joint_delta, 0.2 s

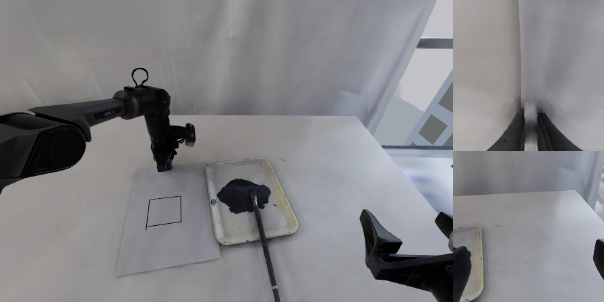R joints -9 -1 0 2 15 -2, 184 -298 196, 98 -3 -18, -3 -100 1, 100. L joints -23 143 -122 1 70 60, 480 140 15, 4 5 -100, -99 -16 -5, 8. Camera 3 -46 473, 77 2 -64, 2 -100 0

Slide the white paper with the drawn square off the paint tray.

L500500500500500500492
